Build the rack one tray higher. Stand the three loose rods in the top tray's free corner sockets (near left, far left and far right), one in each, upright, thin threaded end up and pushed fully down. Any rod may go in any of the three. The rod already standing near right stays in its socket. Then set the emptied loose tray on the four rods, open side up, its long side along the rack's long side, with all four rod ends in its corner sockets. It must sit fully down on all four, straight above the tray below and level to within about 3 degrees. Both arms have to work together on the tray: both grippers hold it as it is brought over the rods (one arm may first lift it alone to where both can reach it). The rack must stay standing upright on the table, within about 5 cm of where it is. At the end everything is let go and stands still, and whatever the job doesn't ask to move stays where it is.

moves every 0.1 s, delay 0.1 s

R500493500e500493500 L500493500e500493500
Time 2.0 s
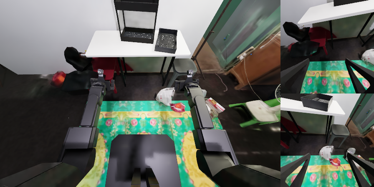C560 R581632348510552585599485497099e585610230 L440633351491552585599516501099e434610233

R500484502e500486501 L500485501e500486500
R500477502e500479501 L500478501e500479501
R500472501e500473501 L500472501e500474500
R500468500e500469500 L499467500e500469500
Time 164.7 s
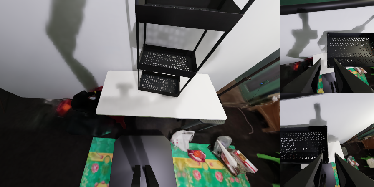C560 R580446342515575565597501477032e599440246 L498445360517571568597499477033e442442275

done
